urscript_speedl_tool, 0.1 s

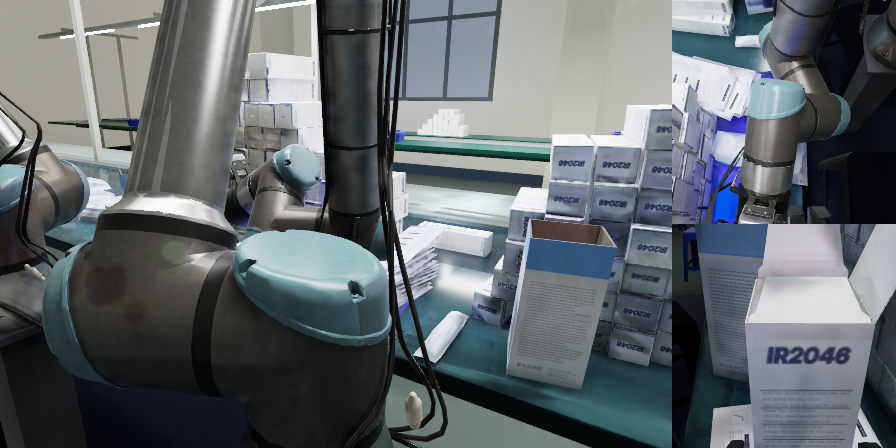R -255 259 845, -64 50 58, 67 1 74, 63. L -208 -96 740, 29 94 -19, -55 0 -84, 6. Camera 347, 0 29 96, 100 0 0

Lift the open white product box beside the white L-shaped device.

speedl(in_tool([0.000, 0.000, 0.000, 0.00, 0.00, 0.00]), a=5) # right
rq_move(73) # right
speedl(in_tool([0.000, 0.000, 0.000, 0.00, 0.00, 0.00]), a=5) # left
rq_move(237) # left
